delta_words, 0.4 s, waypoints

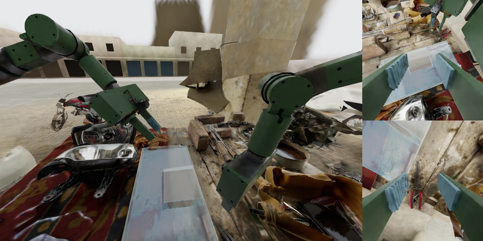R 137 318 196, -10 99 4, 78 6 62, 48. L -84 179 310, 63 76 -12, -17 -1 -99, 48. Base. Camera 430, 0 42 91, 100 0 0

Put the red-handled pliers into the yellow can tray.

R right 19 down 23 near 69 tipnear 2 cw 6 tipright 5 close 1 L right 0 tipaway 0 close 1 B500500500
